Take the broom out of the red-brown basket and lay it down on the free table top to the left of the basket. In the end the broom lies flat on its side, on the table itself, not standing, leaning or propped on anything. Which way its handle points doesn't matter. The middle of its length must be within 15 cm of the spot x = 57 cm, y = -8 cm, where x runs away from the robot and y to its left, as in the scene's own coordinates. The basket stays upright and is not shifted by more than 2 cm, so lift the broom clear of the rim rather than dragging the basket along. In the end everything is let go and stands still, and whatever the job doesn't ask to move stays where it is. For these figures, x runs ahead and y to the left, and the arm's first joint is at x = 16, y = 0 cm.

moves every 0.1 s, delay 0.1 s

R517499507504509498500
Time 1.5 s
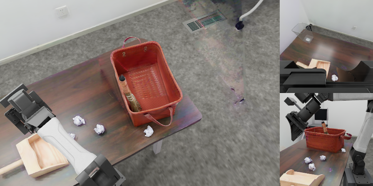C559 R398732356445568548561494579073

R533499514509519497500
R549499520512527495500
R560504523513534493500
R563509526513537492500
R563511527513538492500
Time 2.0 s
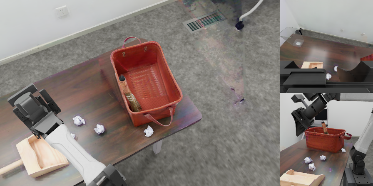C559 R409728361458560568576483562073

R565510527513538492500
R565507527514539492500
R565504525515538493500
R564504524515538493500
R564503523515538493500
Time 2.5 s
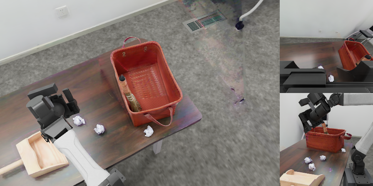C559 R430730372497548588593469520073

R563502522515538494500
R563502521516537494500
R562504520515537493500
R560506520514536493500
R558506520514535492500
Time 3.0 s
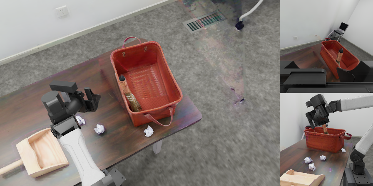C559 R453728382540529587589465471073

R556505518513534492500
R554503516513532492500
R536503509509523494500
R520504502505513496500
R508506498501507497500
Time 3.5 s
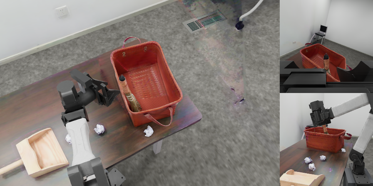C559 R473727391571512569569468435073

R504510497499504498500
R504514496496503497500
R503515496495502497500
R503515497495502497500
R502511498496501498500
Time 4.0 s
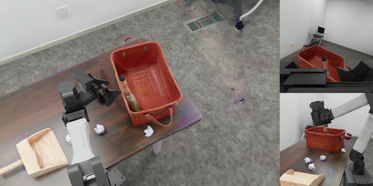C559 R474727391574509567566469431073

R501505499
hold
hold
hold
R508507510500504500500
R516515520500508500500
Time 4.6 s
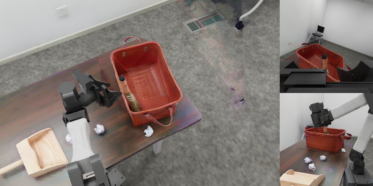C559 R474729391575510566565466432073

R516515521500508500500
R518509520502509501500
R518498521507509502500
R519494521509509502500
R519496519508508502500
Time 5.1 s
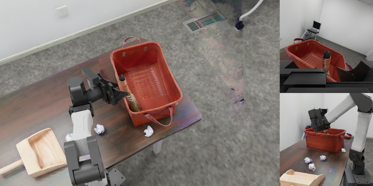C559 R482739397582512556556460427073

R510493513507505502500
R504489510507502502500
R500486508507501502500
R500487508507500502500
R500487507506500502500
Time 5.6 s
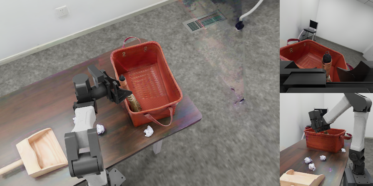C559 R485741399585511552552461424073

R500488507506500502500
R500490506505500502460
R500494504504500501460
R500498502502500501460
R500500501500500500463
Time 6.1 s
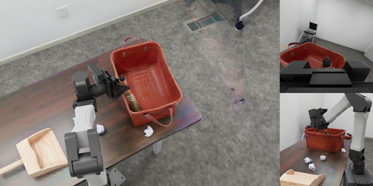C559 R485738401585510552552465422032

R500500500500500500475
R500500500499500500476
R500500500499500500476
R500500500499500500476
R502489505
R505478510
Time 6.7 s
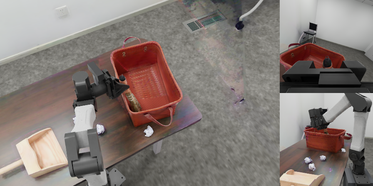C559 R485737401585510552552467421025

R508460515
R508450516
R506446512495497499490
R503447508492497498490
R501450503489496498490
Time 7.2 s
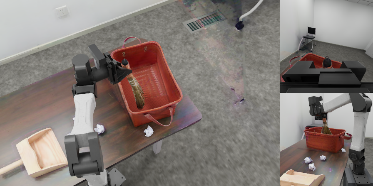C559 R489715407586507550550475417025

R499451501488497498490
R498452498487497498490
R498454497487497498490
R498477496486497498490
R498499497486497498490
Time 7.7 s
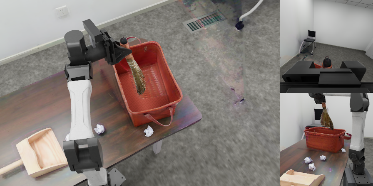C559 R489686408586506551550477417025

R498518499486497498490
R497521502487497498490
R497516503490497498490
R497514503492497498490
R498512503493498499490
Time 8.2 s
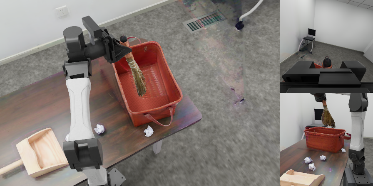C559 R489686407586508551551471419025

R498510503495498499490
R498507502497499499490
R499503500
hold
R500496499
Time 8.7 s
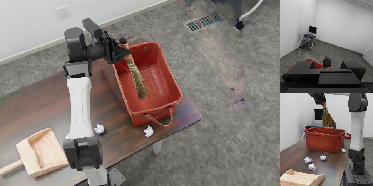C559 R489690408585511552552464422025

R500495499
R500495499
R501495499
R501495499
R501496499
R500496499
R500497499
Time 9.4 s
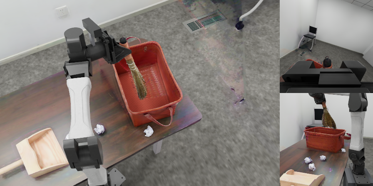C559 R489689408585510552552465422025

R500497498
R501498498
R501498498
R487488494499496503490
R473478490499491507490
R451481487497484515490
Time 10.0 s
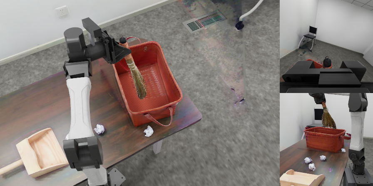C559 R488688407584511553553465423025

R435495489495479522490
R430532494487478527490
R430564500479478529490
R435585503474482531490
R436589502474485533490
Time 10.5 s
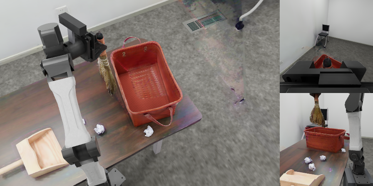C559 R464682404563529572577485439025

R439583499476489535490
R440576498478493537490
R441575499478496537490
R442578501476499537490
R444582501474501536490
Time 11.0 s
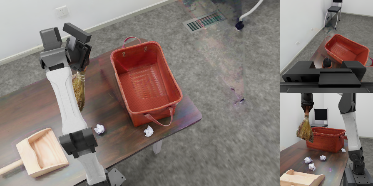C559 R443706406535565567587505451025

R445583501472504536490
R449582500471507536490
R451579502471509535490
R452577502470511534490
R451574505471512534490
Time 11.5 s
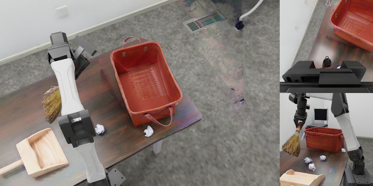C559 R427734408508591542580520443025

R453573506474511534490
R455572506477509533490
R460568507483505530490
R462564510488502527490
R468555510493501521490
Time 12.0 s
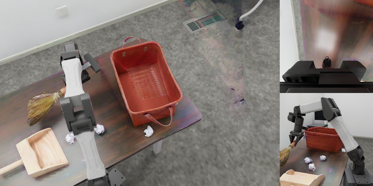C559 R414762410480597515567525430025

R474547510496501515490
R480537507497502510490
R484531505498502508490
R488527502497502507490
R490527499495502506490
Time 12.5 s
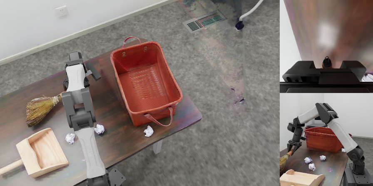C559 R409777414470594514564531430025

R491522497494502505490
R493518495494502504490
R495516493494502503490
R496515493493502502490
R496515493493502502490
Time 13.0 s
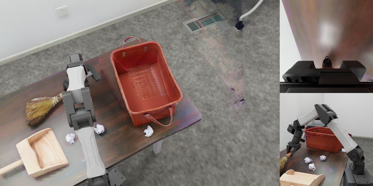C559 R407779415467593516563534430025

R497514493493502502490
R497513493494502501490
R499509495496501500490
R500505496
R500503496
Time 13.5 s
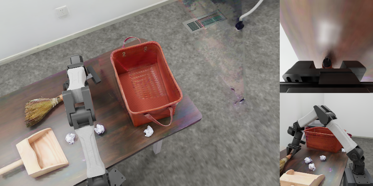C559 R407782414465593512561532428025

R501502497
R500502497
R501502497
R501502497
R501502498
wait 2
R500500499499499499519
R500500499499500499519
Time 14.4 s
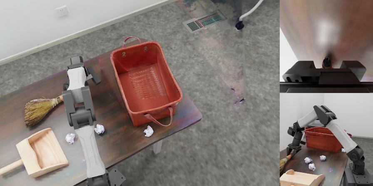C559 R407782414465593511560532427025

R501500499500500500518
R502502497
R502503496
R502503496
R502502497
